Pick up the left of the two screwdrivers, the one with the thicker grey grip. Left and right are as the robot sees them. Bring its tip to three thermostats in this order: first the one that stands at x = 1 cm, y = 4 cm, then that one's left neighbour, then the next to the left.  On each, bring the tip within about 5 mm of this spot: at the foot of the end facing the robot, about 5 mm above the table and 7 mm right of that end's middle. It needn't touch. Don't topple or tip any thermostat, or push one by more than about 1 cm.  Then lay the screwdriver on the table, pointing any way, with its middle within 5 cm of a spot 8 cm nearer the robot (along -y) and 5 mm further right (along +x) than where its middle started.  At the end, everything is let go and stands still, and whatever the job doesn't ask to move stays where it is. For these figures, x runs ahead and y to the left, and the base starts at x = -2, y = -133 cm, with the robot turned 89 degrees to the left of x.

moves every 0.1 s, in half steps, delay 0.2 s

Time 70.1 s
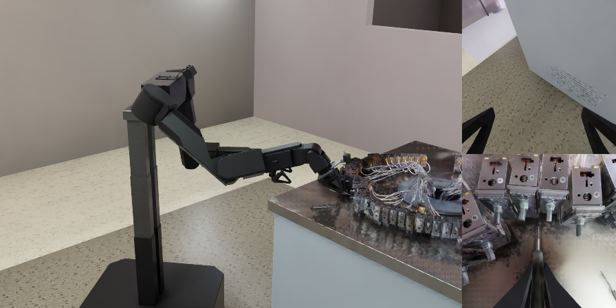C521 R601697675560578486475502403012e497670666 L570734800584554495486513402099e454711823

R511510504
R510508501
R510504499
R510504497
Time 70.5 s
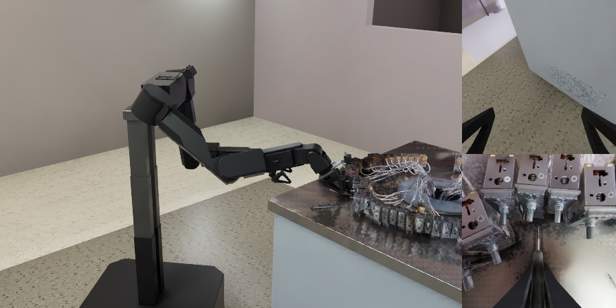C521 R603698676560579486476502403012e498669667 L570734800584554495486513402099e454711823

R508506497
R506506497
R508506497
R506504497
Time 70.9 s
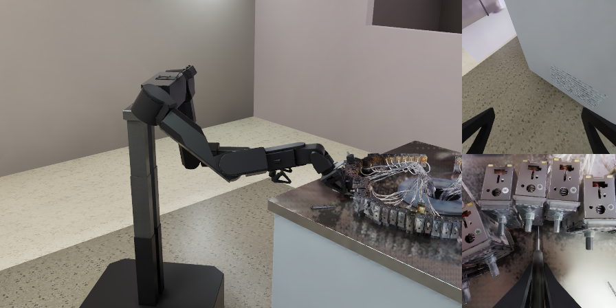C521 R605698675560579486476502403012e500667668 L570734800584554495486513402099e454711823

R504504497
hold
R498504502
hold
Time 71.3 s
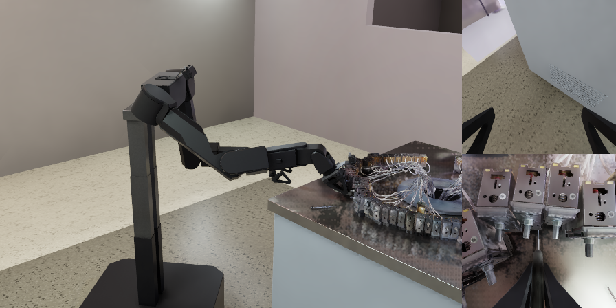C521 R605698675560579486476501403012e501666668 L570734800584554495486513402099e454711823

hold
R496508503498498502490
R492514503
R488512504
R484510502
R477506505
R471504506
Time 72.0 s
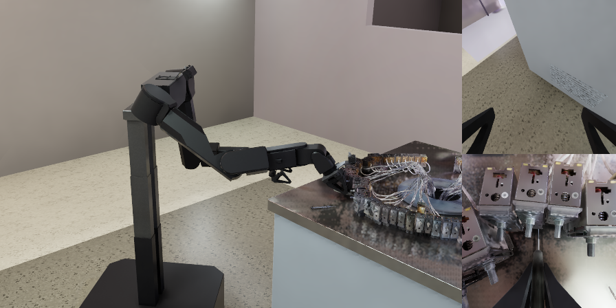C521 R604697677560579487477502403012e499668668 L570734800584554495486513402099e454711823

R450492501495500495490
R432484494494500487490
R420490496494496485490
R419494498494496487490
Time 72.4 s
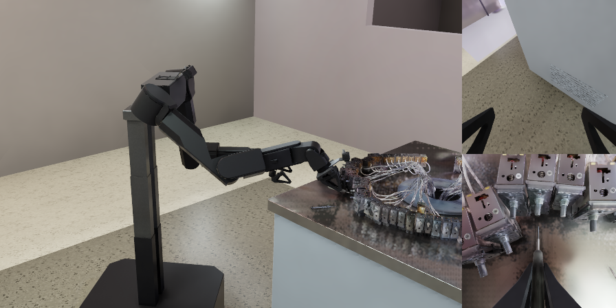C521 R597695678562577486476502403012e495673666 L570734800584554496486513402099e454711824

R443492500496496488490
R443494500496496488490
R432496494496498488490
R438504489495498493490
